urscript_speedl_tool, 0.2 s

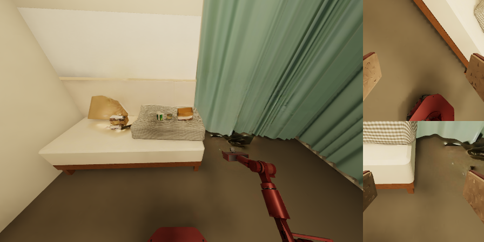R 387 656 532, -3 60 80, 100 0 3, 74. L -836 461 38, -2 80 60, 65 -45 61, 74. Base. Head 0 32. Camera 811, 1 56 83, 100 -2 0

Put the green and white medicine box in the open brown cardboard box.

speedl(in_tool([0.000, 0.000, 0.000, 0.00, 0.00, 0.00]), a=5) # right
rq_move(0) # right
speedl(in_tool([0.000, 0.003, -0.001, 0.00, 0.00, 0.00]), a=5) # left
rq_move(0) # left
set_base([0.007, 0.000, -0.02])
set_head([0.00, 0.00])
